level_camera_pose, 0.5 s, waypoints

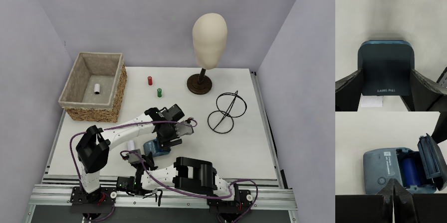R -82 934 319, 5 20 98, 89 -45 4, 0. L -8 903 368, 28 96 5, 22 -1 -98, 63. Camera 991, 0 86 51, 100 0 0
R480733330505520598589455504000 L498726342528596505522499402063

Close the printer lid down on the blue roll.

R481741329506530595589454509000 L502723344535594508522500402060
